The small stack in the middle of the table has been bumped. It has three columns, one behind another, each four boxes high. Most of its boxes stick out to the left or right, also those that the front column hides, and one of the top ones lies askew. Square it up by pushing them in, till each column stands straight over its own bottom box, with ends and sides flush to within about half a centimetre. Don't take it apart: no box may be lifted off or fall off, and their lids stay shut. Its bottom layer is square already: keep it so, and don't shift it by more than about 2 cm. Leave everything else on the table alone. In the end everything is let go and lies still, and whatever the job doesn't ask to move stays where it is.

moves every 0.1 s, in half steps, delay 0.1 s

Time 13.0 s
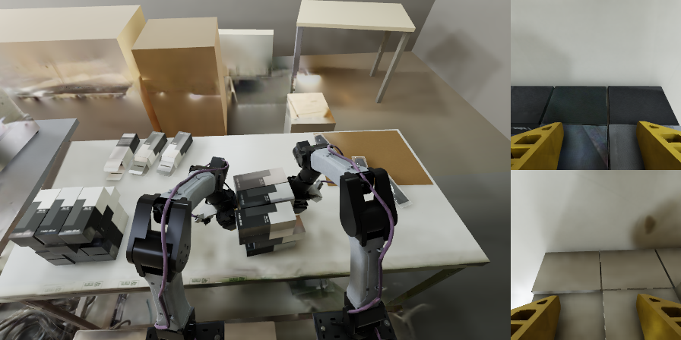C549 R525690372465593490522497402060 L483689358535594505479503598060

R464490495500496514500 L555484528515506480500
R495488503501498508500 L513484524511502491500
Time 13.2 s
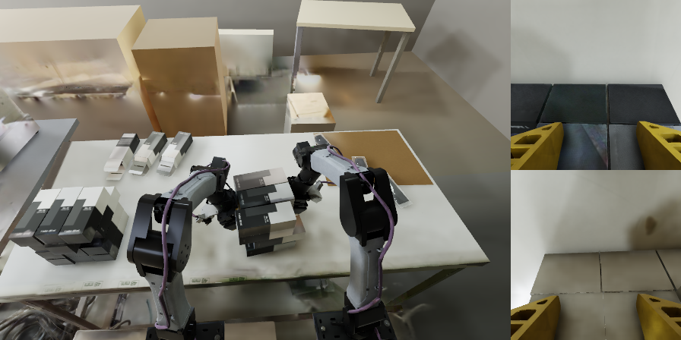C549 R525690372465593490522497402060 L483690358535594505479503598060

R525488512502500500500 L469484518508498501500
R533502511 L466498515508500501500
R535516511 L464512513508500501500
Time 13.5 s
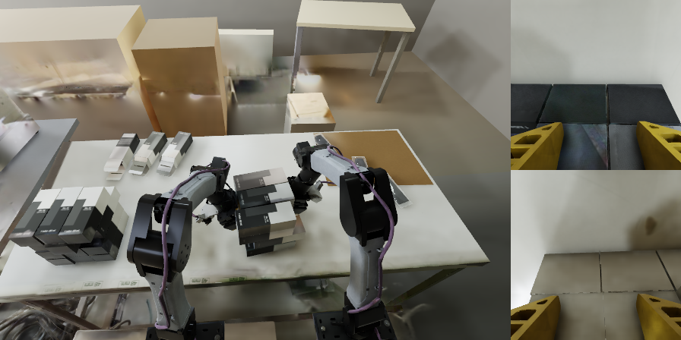C549 R526690373465593490522497402060 L482690358535594505479502598060

R525544510 L474538512508500501500
R510568503 L490560511506502501500
